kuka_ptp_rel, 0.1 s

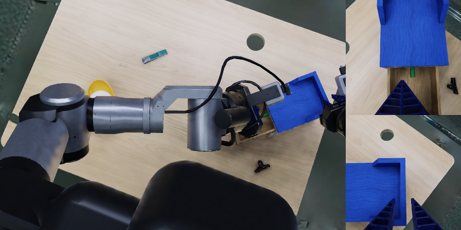R joints -21 -45 15 -94 -59 60 -115, 443 -244 166, 44 38 -81, 66 -75 0, 26. L joints -43 19 -60 -91 22 59 65, 369 -98 133, 39 -44 -81, -76 -65 0, 0. Camera 118 24 1226, 15 6 -99, 35 -94 0

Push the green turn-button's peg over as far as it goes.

R: GRIP(26.9)
L: PTP_REL {A1 -0.10, A2 -0.14, A3 -0.16, A4 0.37, A5 0.01, A6 -0.19, A7 -0.02}
